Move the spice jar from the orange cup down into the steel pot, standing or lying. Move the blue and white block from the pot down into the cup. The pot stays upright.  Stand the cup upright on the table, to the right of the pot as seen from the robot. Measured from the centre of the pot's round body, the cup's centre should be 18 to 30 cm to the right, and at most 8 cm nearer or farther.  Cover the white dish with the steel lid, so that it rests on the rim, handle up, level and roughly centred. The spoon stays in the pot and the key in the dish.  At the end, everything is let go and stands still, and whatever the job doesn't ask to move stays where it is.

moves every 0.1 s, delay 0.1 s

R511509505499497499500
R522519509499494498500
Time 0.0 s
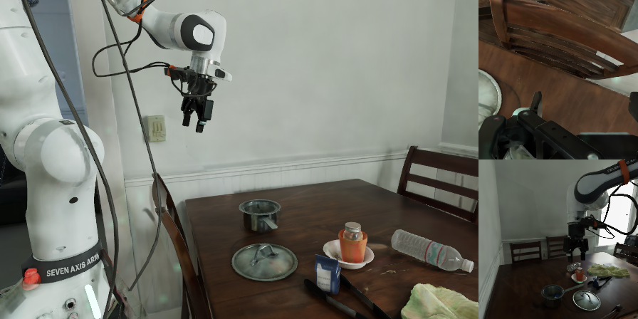C512 R462523475473596499441484579088e413434379

R523520510499494498500
R530525512498492498500
R536526514498491497500
R541528515498489496500
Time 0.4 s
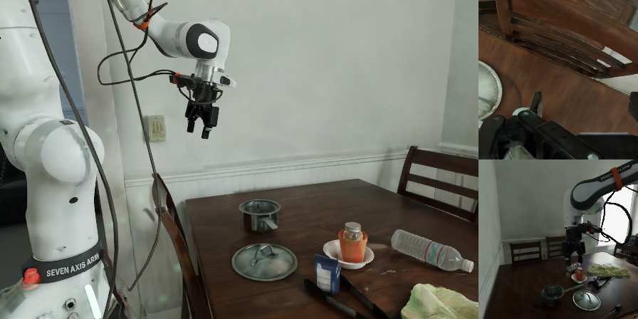C512 R467530477475597497437486576088e416435384

R536523513498491497500
R536524514498491497500
R538525515498490497500
R542527516498489497500
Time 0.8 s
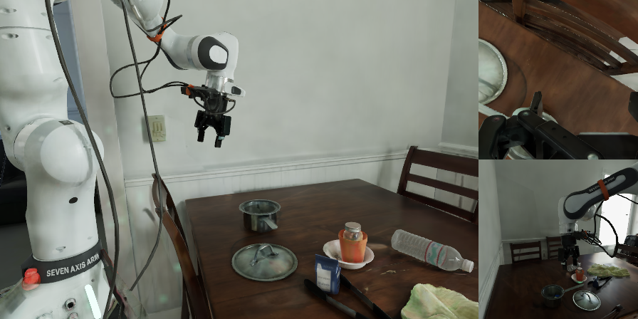C512 R475538479478597493430489571088e423436391

R536523514498491497500
R537525514498491497500
R538526515498490497500
R542528516498489497500
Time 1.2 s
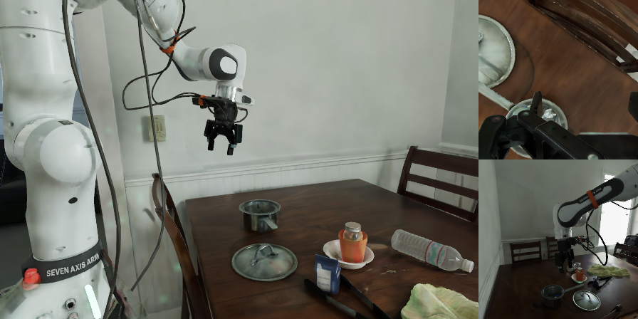C512 R484546482481598490424492564088e429439399

R536523514498491497500
R537526514498491497500
R537528515499491497500
R540531516499490497500
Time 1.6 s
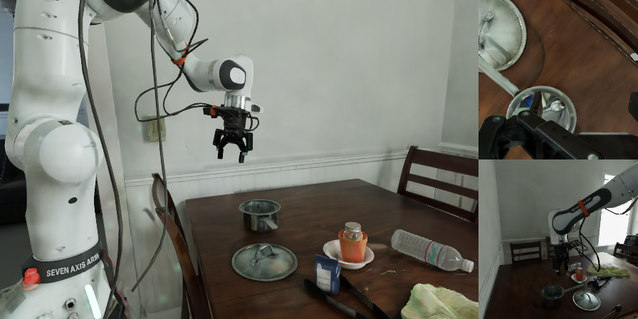C512 R492554485485598486419495558088e436442405

R534526513499491497500
R534528513498491497500
R535531513498490496500
R537534514498489496500
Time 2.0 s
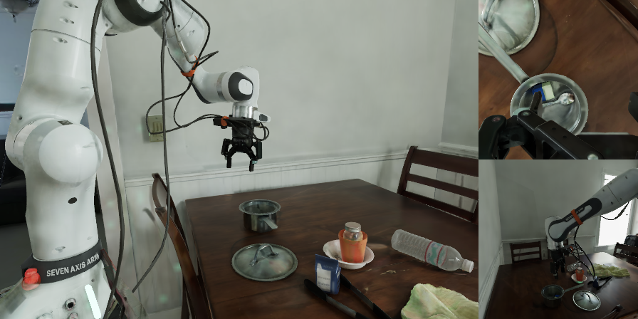C512 R500563488488598484414498551088e442447412

R531529512498491497500
R530532512498490497482
R530535513498489496482
R531536513498488496485
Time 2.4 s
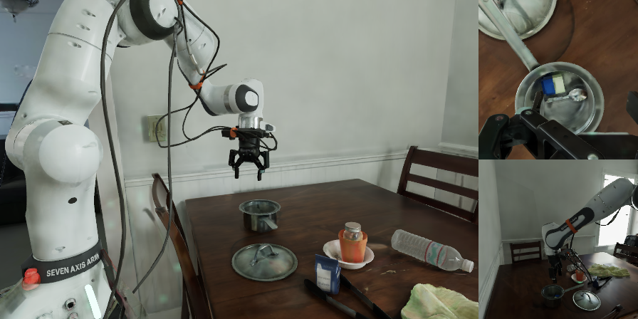C512 R507572490493598481410502543080e447453418

R527532511499490496495
R523529510499491497479
R520525508499492497479
R517520507499493497482
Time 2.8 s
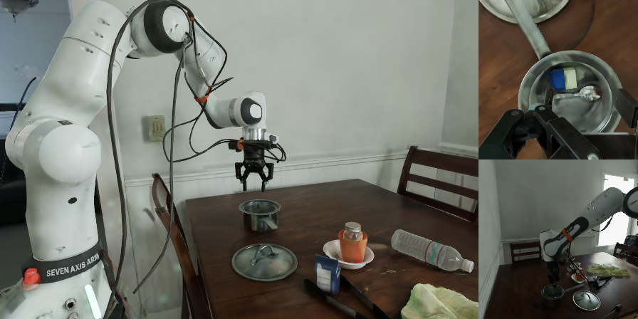C512 R512583492497598479406504535062e451459422

R516517507499493497492
R514514506499494497500
R513511506499495497500
R512510506499495497500
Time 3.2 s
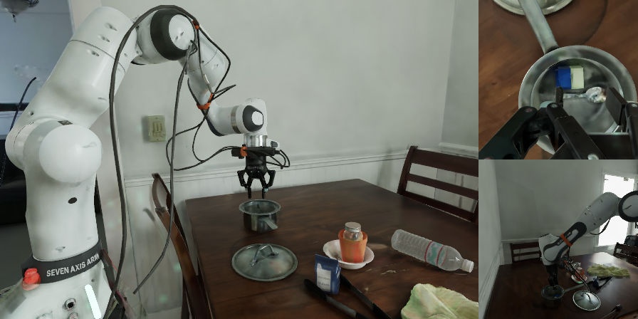C512 R514588493499598478405505531049e453462424

R512509506499495497500
R512509505499495497500
R511509505499496497500
R510506505500496498500
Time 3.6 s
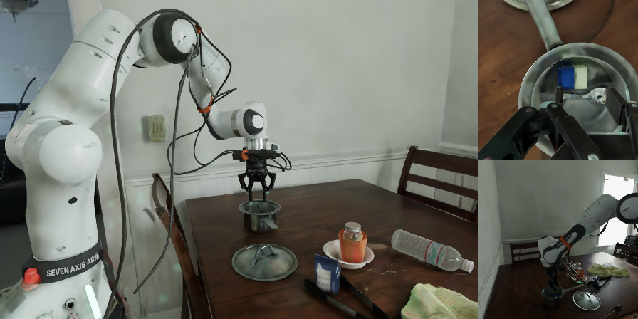C512 R515591493500597478404507528049e454463426

R510504505500497498500
R509501505500498498500
R509500504500498498500
R509500504500498498500
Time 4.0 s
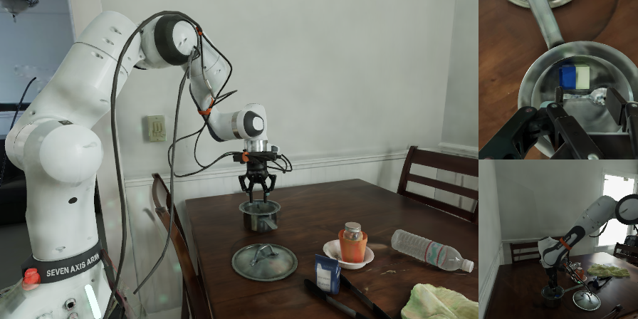C512 R516592493501597478404507527049e454464426

R508500504500498498500
R507500503
R504501503
R502501502
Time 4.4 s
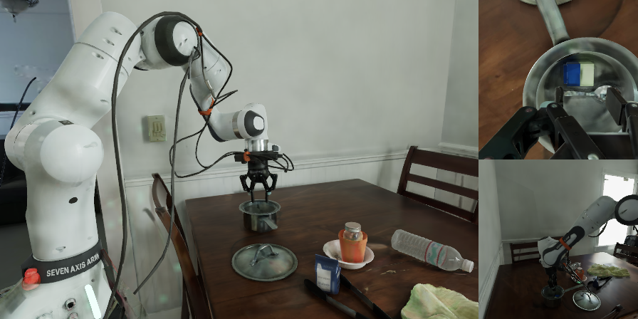C512 R517592494502598478404508526049e454465427

hold
hold
hold
hold
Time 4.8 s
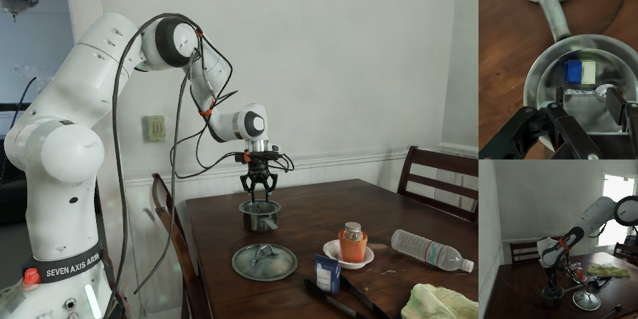C512 R518592494503597478404509525049e454465427

hold
R500502500
R500505500
R501507500501499500500
R501509500
R500510499
R500510499
R499510499501499499500
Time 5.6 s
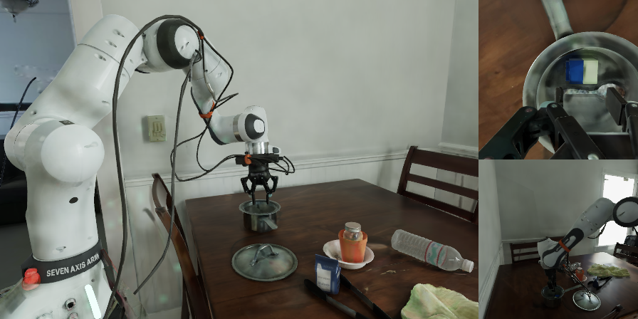C512 R518595495503598478403509525049e455466428

R499510499
R499509498
R498509497
R497509496501500499500
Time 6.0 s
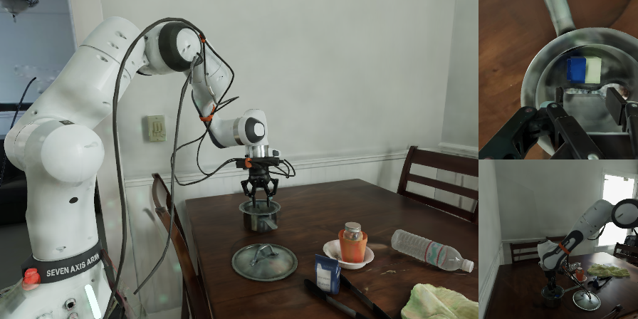C512 R519597495504598479403509524049e456468429

R497508496
R497509496
R496509496
R496508496
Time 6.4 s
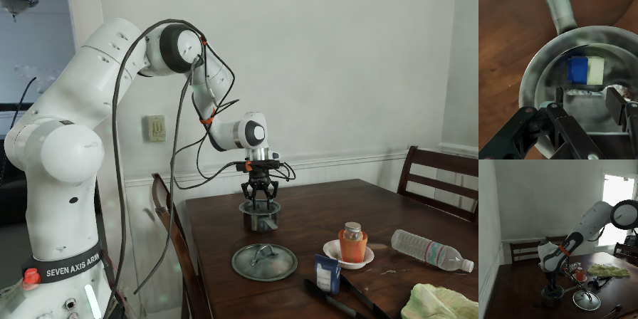C512 R519600495505598480403510523049e456469429

R496509496
R497510497
R497509497
R497509497
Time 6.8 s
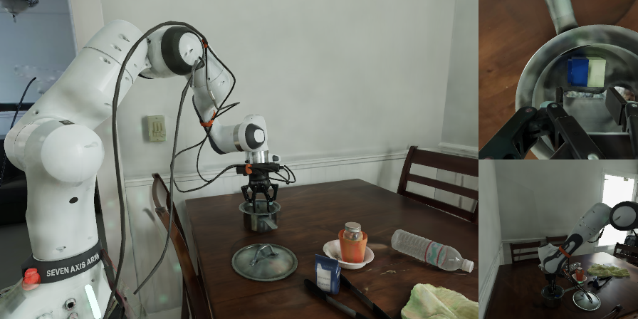C512 R519603495505598480403509523049e457470430

R497509497
R497508498
R497509498
R498510498
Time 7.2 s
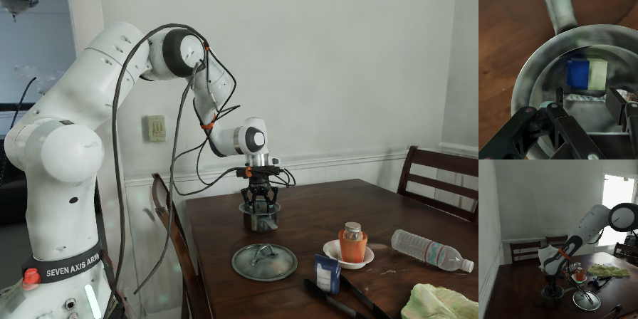C512 R519605495505598480403509522049e457471430

R498509498
R498509498
R498509499
R498507499
